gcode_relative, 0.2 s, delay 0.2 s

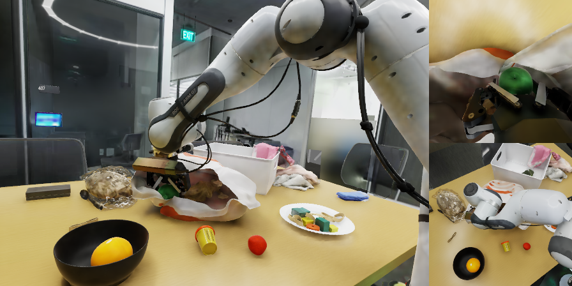R 685 -26 31, 6 -21 -98, 91 40 -3, 88. Camera 101 481 338, 62 -77 -13, -77 -63 7

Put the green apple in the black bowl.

G91 G1 X0.4 Y0.0 Z-0.1 A0.0 B-0.2 C0.0 S43.8
